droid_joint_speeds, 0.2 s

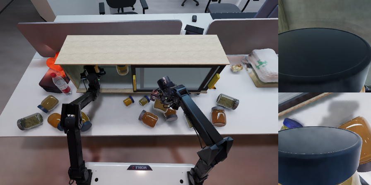R joints 26 102 101 -68 6 46, 378 -135 187, 33 7 -94, -31 -93 -18, 87. L joints -2 132 92 38 -23 1, 657 346 159, 93 35 -8, 35 -94 -4, 86. Camera 6 -15 891, 52 2 -85, 2 -100 -1

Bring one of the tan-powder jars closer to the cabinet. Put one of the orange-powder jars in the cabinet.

[0.07, 0.05, 0.07, -0.03, 0.01, 0.06, 0.27, 0.02, 0.05, 0.07, -0.03, 0.02, -0.01, 0.27]
